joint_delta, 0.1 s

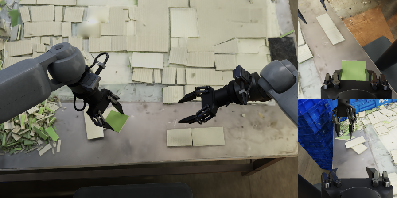R joints 49 25 -109 89 73 -2 -64, 423 -177 152, -9 80 -59, 96 -9 -28, 72. L joints -32 -57 78 -88 -37 11 67, 409 18 128, -30 -41 -86, -85 52 5, 59. Camera 99 -66 1251, 32 -1 -95, -5 -100 0

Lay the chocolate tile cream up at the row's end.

R438512547474547512485501 L515522483526462488506486
